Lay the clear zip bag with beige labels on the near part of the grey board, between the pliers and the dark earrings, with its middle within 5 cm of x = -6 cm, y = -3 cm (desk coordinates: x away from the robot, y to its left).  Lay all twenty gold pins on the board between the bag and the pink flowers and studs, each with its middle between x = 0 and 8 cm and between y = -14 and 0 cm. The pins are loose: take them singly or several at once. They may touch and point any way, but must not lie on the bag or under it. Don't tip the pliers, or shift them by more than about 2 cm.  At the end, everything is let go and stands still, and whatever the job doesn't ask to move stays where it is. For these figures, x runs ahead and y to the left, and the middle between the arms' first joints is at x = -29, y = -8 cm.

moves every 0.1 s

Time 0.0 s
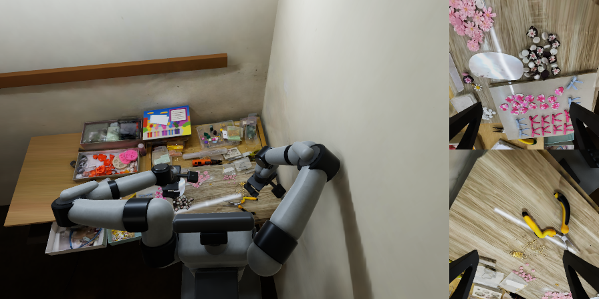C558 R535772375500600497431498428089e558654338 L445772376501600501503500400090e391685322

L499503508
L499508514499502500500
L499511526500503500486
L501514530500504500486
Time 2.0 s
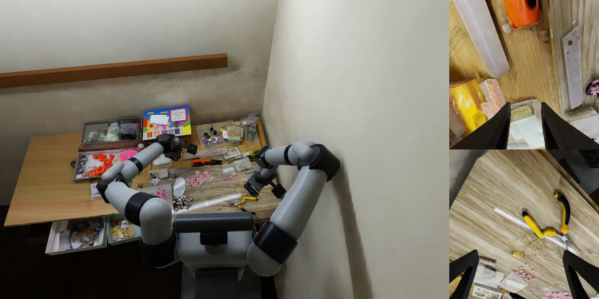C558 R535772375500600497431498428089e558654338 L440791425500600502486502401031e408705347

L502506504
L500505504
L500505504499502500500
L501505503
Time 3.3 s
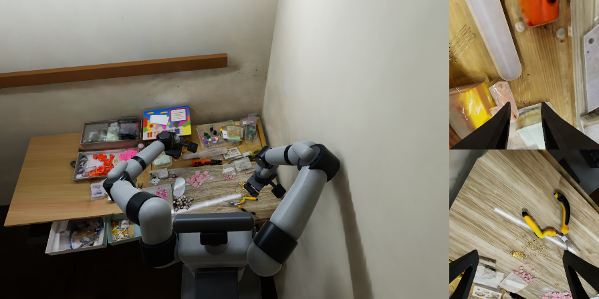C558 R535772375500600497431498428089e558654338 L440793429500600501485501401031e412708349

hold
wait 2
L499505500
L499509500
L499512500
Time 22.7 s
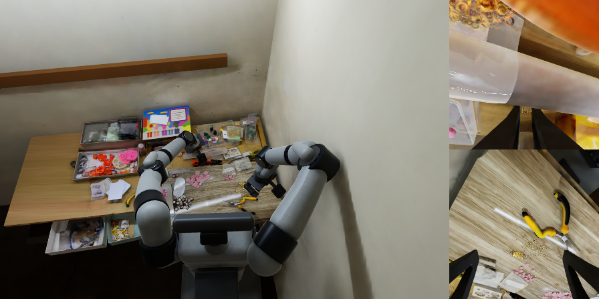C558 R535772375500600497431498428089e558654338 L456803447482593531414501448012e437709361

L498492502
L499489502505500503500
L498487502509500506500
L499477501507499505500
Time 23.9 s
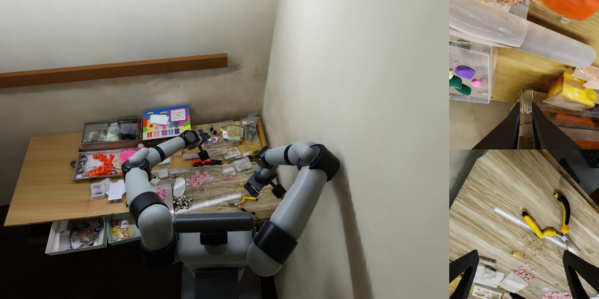C558 R535772375500600497431498428089e558654338 L458787445478589540414502449012e427700358

L497499500
L498499500
hold
hold
L502499492500498499500
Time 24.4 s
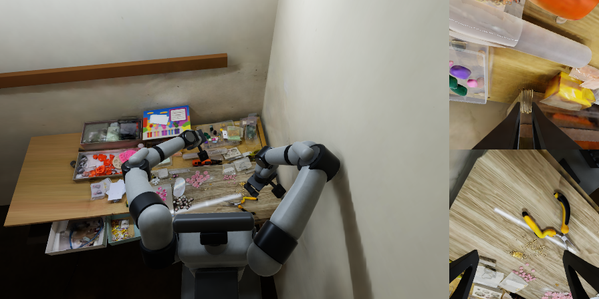C558 R535772375500600497431498428089e558654338 L457787444477589540415501448012e426699357

L505499484499495499500
L508500473498493499500
L509499468499491499500
L508500472499493499500
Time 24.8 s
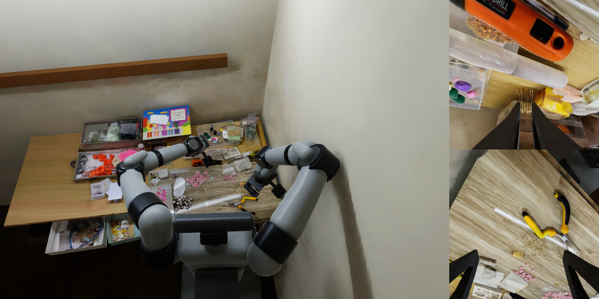C558 R535772375500600497431498428089e558654338 L461787433474590536421501439012e422698355

L506500473499492499500
L507498470500490499500
L510500465499491499500
L511500465498491498500
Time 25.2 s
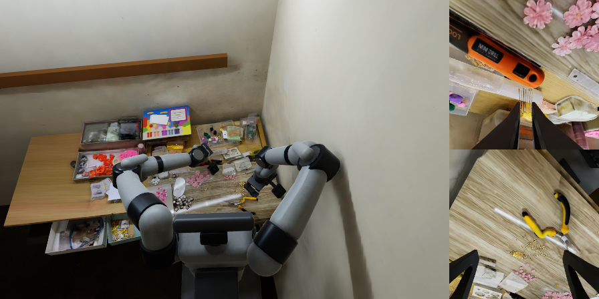C558 R535772375500600497431498428089e558654338 L465788420471591531430502429012e420698353

L511499466499491498500
L509500466499491499500
L510500465498491499500
L511499466499490498500
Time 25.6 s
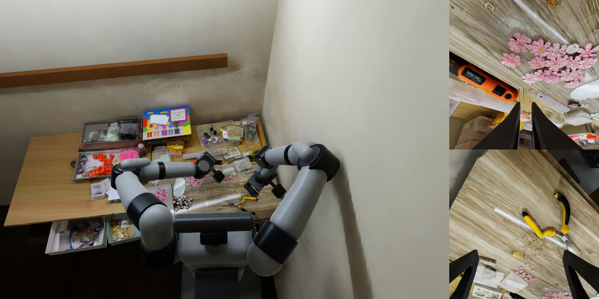C558 R535772375500600497431498428089e558654338 L468787406468592525441502419012e419699353

L512500466499491498500
L513501465498492498500
L514500465498491498500
L514500466499491498500
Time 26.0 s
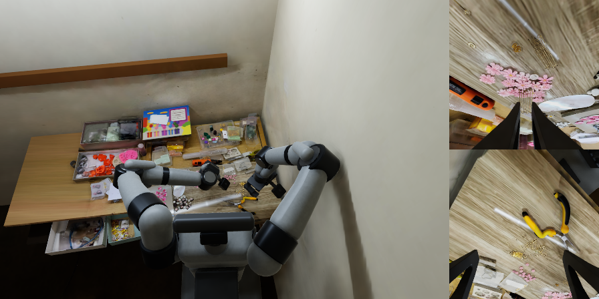C558 R535772375500600497431498428089e558654338 L472787393467592519454502411012e421700353

L514506469499494498500
L513510475499496499500
L510510480499496499500e513507505
L509505490
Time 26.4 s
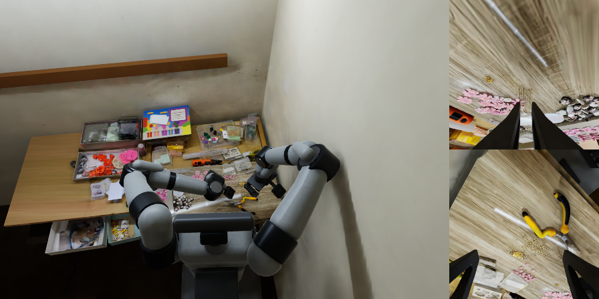C558 R535772375500600497431498428089e558654338 L476791382467593514460500408012e425703355

L507506496
L505509499
L505510498
L505510496
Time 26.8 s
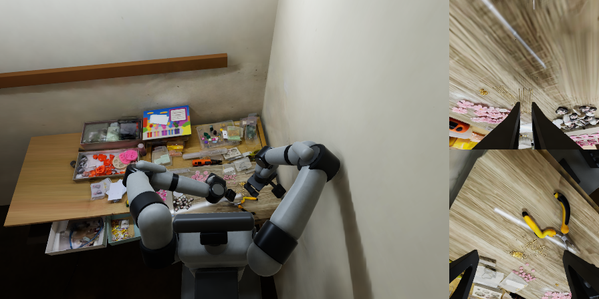C558 R535772375500600497431498428089e558654338 L477794381467593513461499408012e427705355

L505507499
L504505500
L503504502
L504505503
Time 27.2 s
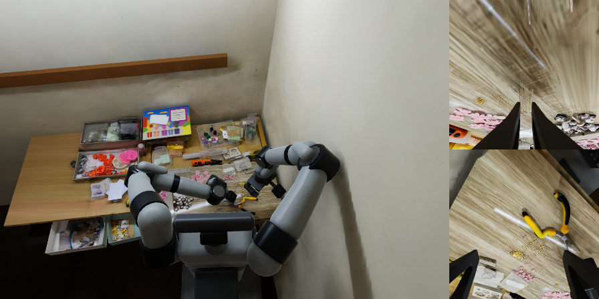C558 R535772375500600497431498428089e558654338 L478796380467593513461499408012e428707355

L503506503
L503505502
L503503502
L503501502
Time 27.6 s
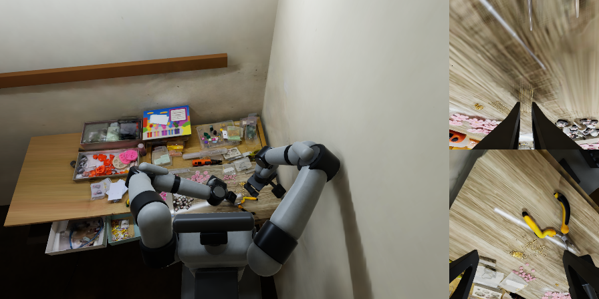C558 R535772375500600497431498428089e558654338 L478797380467593513461499408012e428708355

L503500502
L503500503
L503500503
L503500503
L502500502
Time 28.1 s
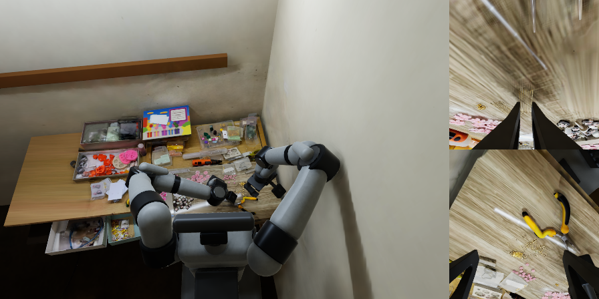C558 R535772375500600497431498428089e558654338 L479797380467593514460500408012e428708355

hold
hold
L501501500500500500504
hold
L500500500500500500509
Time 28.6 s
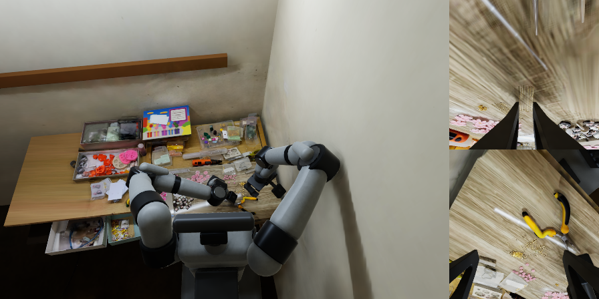C558 R535772375500600497431498428089e558654338 L479797380467593515460501408015e428708355

L500500500500500500507
L500498500
L500497500
L499490500
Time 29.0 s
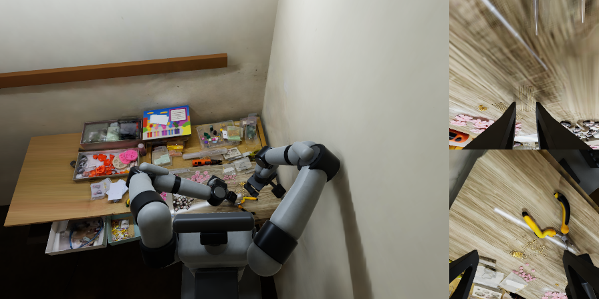C558 R535772375500600497431498428089e558654338 L479797380468593515460501408020e428708355

L499483499
L492475500499499499500
L483472501499497497500
L472477501497494495500
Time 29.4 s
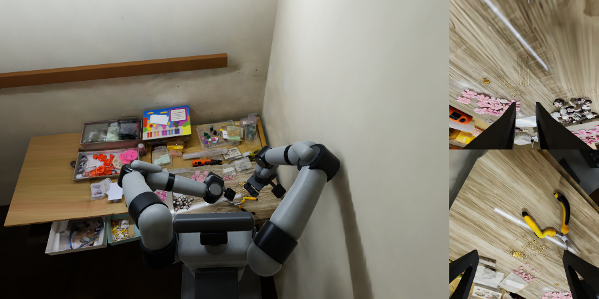C558 R535772375500600497431498428089e558654338 L477789380470594515460502408020e424702354

L465482502497493494500
L465488501497493494500
L465488499497493494500
L465488498496493493500
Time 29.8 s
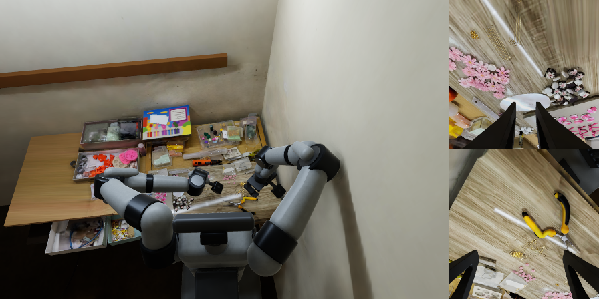C558 R535772375500600497431498428089e558654338 L463781381479597510469503405020e407696343

L466488498496494493500
L465488499497493493500
L466488497496493492500
L467489498497494493500e481476470
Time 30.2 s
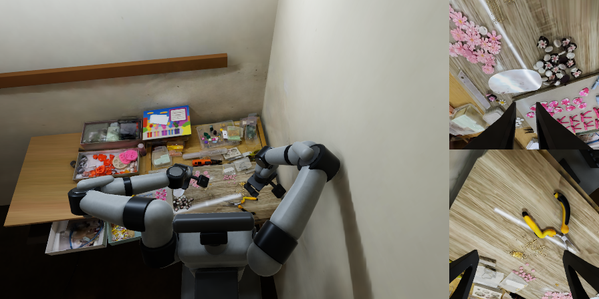C558 R535772375500600497431498428089e558654338 L452776381489599506476503403020e396691331

L478494497498496496500e491480482
L483493498498497497500
L485492501498497497500
L483492502499496497500
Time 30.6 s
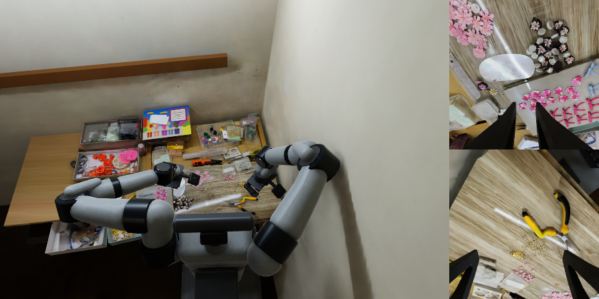C558 R535772375500600497431498428089e558654338 L444774381494600503481501402020e392684323

L488494500499497497500
L490495499499498497500
L493497499
L494497500499499498500e502489496
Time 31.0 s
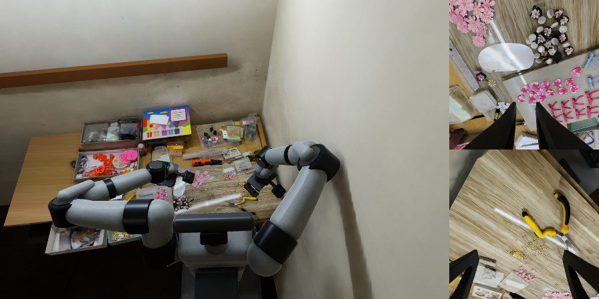C558 R535772375500600497431498428089e558654338 L440772380498600502483501402020e391682320

L496497500e503489498
L494494503500498499500
L496494502
L495496501
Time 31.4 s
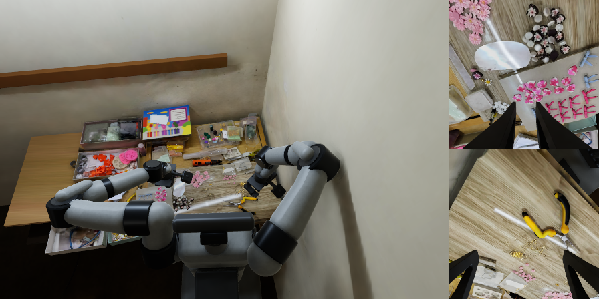C558 R535772375500600497431498428089e558654338 L438772380499600500484500401020e392679319

L496496501500499499500
L498497502
L499498502
L501498502
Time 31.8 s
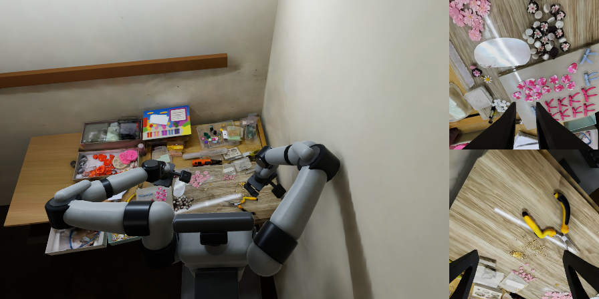C558 R535772375500600497431498428089e558654338 L437771380499600500484500401020e392679318

L501498501
L501498501
L501498501
hold
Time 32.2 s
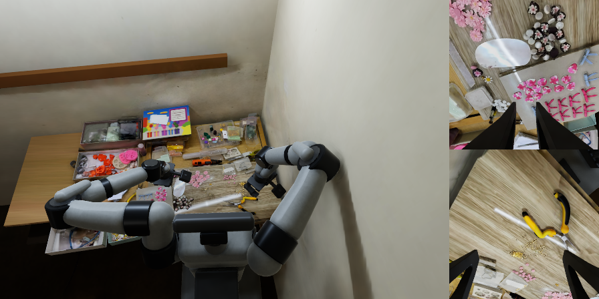C558 R535772375500600497431498428089e558654339 L438771380500600500485500401020e392678318

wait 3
R498500502e500501501
R492500507501498501500e499503504
R484500514502496502500e498505508
R475499522503494502500e496509512
